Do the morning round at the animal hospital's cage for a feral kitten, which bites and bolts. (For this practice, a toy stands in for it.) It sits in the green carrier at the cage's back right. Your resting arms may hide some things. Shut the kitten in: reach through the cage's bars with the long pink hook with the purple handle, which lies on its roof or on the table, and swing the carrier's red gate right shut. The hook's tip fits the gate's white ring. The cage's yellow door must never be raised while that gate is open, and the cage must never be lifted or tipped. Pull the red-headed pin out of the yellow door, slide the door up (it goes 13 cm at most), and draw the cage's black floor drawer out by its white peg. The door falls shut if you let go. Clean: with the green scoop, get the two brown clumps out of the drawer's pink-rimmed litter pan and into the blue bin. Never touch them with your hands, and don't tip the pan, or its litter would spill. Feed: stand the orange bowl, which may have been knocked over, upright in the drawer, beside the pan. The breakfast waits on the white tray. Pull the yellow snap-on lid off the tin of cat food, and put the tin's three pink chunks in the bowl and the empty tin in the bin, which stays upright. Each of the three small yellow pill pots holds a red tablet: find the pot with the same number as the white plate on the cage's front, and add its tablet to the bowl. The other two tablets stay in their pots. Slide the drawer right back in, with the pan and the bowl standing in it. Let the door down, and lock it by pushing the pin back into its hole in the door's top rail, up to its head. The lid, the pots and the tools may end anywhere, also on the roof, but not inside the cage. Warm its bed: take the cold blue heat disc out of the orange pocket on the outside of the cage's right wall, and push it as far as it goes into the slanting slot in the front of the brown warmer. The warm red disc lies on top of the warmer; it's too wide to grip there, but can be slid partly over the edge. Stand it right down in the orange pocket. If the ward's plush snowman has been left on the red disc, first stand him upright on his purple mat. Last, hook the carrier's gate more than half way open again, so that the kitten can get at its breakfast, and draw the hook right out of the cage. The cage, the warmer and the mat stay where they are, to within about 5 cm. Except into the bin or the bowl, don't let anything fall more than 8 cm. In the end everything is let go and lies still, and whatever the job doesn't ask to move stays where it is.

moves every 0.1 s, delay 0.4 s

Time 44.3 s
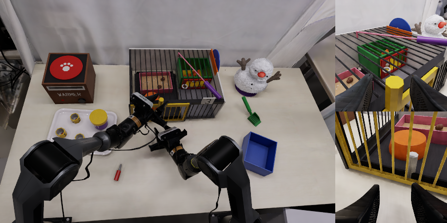C560 R512710344458538583589500545036 L512676358563516576577500437042

L502506498499501501486
L502503498500500500486
L502501498500500500486
L501501499500500500486
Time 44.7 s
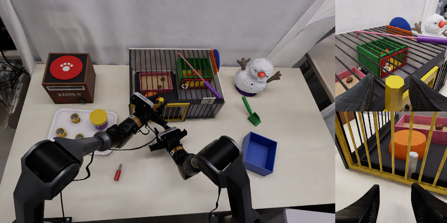C560 R512710344458538583589500545036 L512677358563517576577500437038

L500500500500500500488
L500500499500500500489
L500500500500500500493
L500500500500500500493
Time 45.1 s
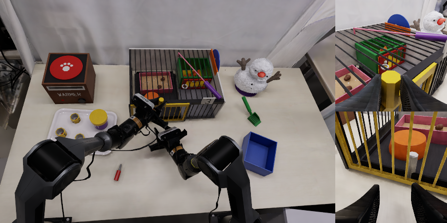C560 R512710344458538583589500545036 L513679358563517576577500436019

L500492499500500500493
L500484500
L499470500
L498458501
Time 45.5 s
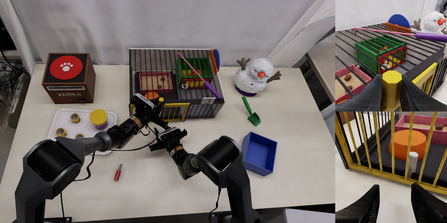C560 R512710344458538583589500545036 L513679358563517576577500436018

L498457501
L498453501
L498450501
L498453501
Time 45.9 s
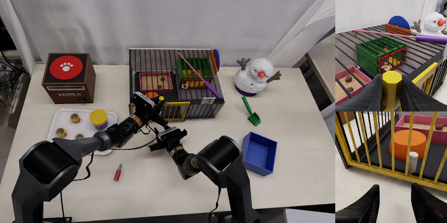C560 R512710344458538583589500545036 L512675358563519576577500436018

R502500512 L498456501
R504500524 L498458501
R504500534 L498468501
R504500538 L498477501502500498490
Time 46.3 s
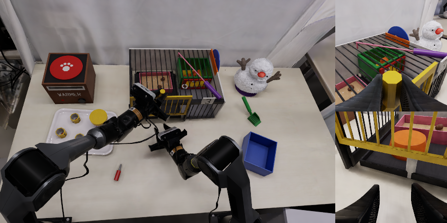C560 R512710344458538583589500545036 L512665358563520575577500436018

R500502537 L498484501502500498490
R497504536 L499486501502500498490
R495505529 L498486501502499498490
R495505522 L498486501502499498490
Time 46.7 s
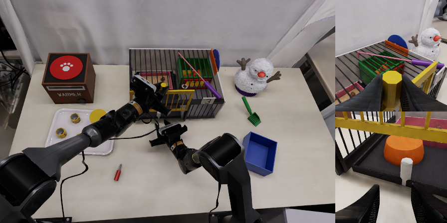C560 R513710350458538583589500545036 L512655358563520575577500436018

R496504515 L499488501502500498490
R497502512 L499490501
R499500509 L499492501
R500499508 L500493500
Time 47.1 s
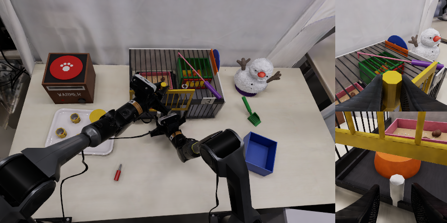C560 R512711359458538583589501545036 L512655358563520575577500436018

R501499506 L500495500
R501499506 L500496500
R501498505500501500493 L500497500
R501498505500501500493
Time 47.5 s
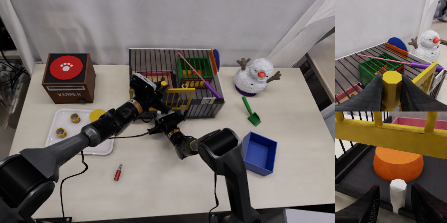C560 R510713362458538582589501545036 L512653358563519575577500436018

R501498504500500500486
R501498503501500500486
R501498502501500500486
R499499500500500500489
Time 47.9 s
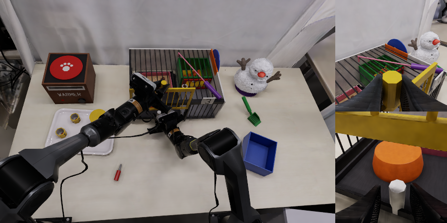C560 R510713363458539582589501545033 L512652358563519575577500436018

R499499500500500500490
R500499500500500500493
R499499500500500500493
R499499493
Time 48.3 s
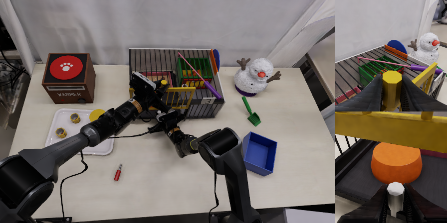C560 R510713364458539582589501545017 L512651358563518575577500436018

R498500486
R499500472497499499490
R500501460495499497490
R500501453493499496490
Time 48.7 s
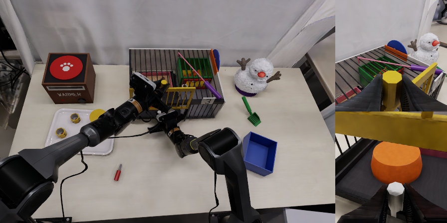C560 R510713364458539582589501545017 L512651358563518575577500436018

R500502451492499496490
R500502451491499495490
R501504451490499495490
R502505450490499495490
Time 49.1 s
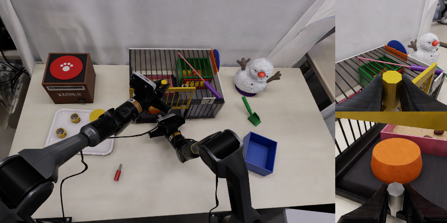C560 R511713356459542581589501545017 L512651358563518575577500436018

R503506449490499494490
R503506449490499494490
R503506449490499494490
R505506449490499494490
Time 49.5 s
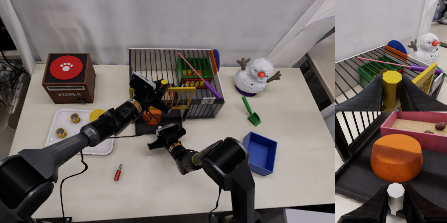C560 R511712342461550577590501545017 L512651358563518575577500436018

R505506448490499494490
R506506449493499495490
R506506451495499497490
R506505464497499498490
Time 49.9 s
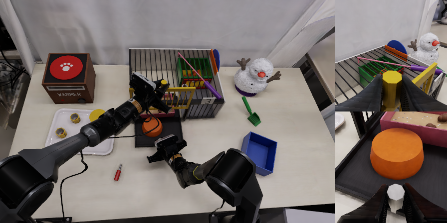C560 R512712328463558573590501545017 L512651358563518575577500436018

R506503470
R506501474
R505500475
R505499481
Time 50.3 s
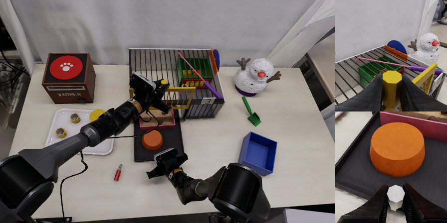C560 R513713313465564568589501545017 L512651358563518575577500436018

R505499484
R505499486
R505499487
R504499491
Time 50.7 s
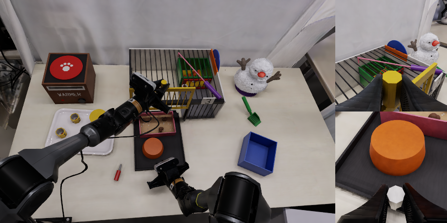C560 R514714305465565567589500546017 L512651358563518575577500436018

R504499491
R504499491
R505499489
R505499491
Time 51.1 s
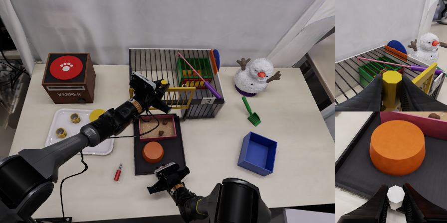C560 R514714301465565567589501546017 L512651358563518575577500436018

R505499494
R504499497
R504499498
R505499498
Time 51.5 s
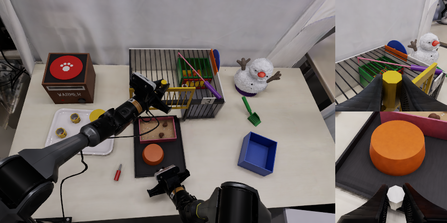C560 R514714299465565567589501546017 L512651358563518575577500436018

R504499499
R502498500
R501499501
hold
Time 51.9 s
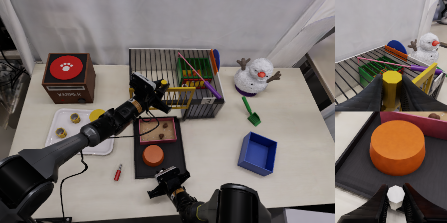C560 R514714298465565567589501546017 L512651358563518575577500436018

hold
hold
R501499499 L501516500
R501499498 L502531499
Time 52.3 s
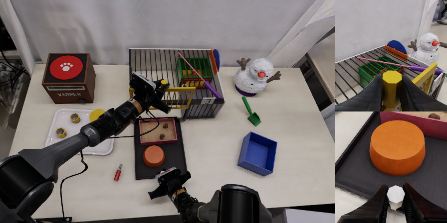C560 R515714298465565567589501546017 L512651358563518575577500436018

R501499498 L502538499
L501541500
L501539500
L501535500
L501531500
L501526500
